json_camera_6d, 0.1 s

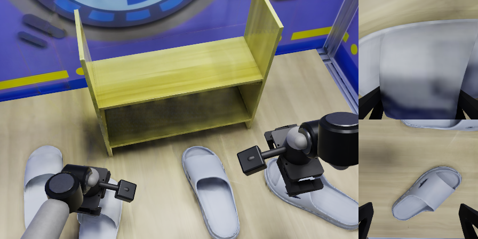R 215 108 757, -1 55 83, -22 -81 54, 89. L -211 208 945, 0 57 82, -14 81 -57, 65. Camera 941, 0 -55 -84
{"right": {"position": [0.215, 0.108, 0.757], "rotation": [-0.975, 0.181, -0.126, -0.220, -0.815, 0.536], "gripper": 0.089}, "left": {"position": [-0.211, 0.208, 0.945], "rotation": [0.990, 0.117, -0.081, -0.142, 0.812, -0.566], "gripper": 0.065}}

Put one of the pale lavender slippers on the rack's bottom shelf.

{"right": {"position": [0.217, 0.110, 0.757], "rotation": [-0.975, 0.181, -0.126, -0.220, -0.815, 0.536], "gripper": 0.089}, "left": {"position": [-0.211, 0.208, 0.945], "rotation": [0.990, 0.117, -0.081, -0.142, 0.812, -0.566], "gripper": 0.024}}
